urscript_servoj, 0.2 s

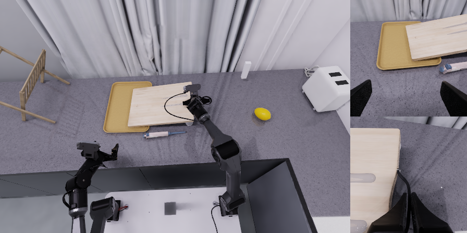R joints 21 115 -98 -34 43 37, 531 -173 84, 68 -12 -72, -2 -99 15, 6. L joints 12 38 -36 -33 38 38, 240 273 163, 86 -14 -50, -17 -99 -1, 99. Camera -100 -40 950, 52 -1 -86, -4 -100 -1
servoj([0.3743, 2.0025, -1.7133, -0.5962, 0.7559, 0.6490]) # right
rq_move(240) # right
servoj([0.2072, 0.6608, -0.6365, -0.5766, 0.6617, 0.6680]) # left
rq_move(1) # left

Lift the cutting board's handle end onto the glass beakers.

servoj([0.3624, 2.0082, -1.7010, -0.6007, 0.7228, 0.6513]) # right
rq_move(255) # right
rq_move(0) # left
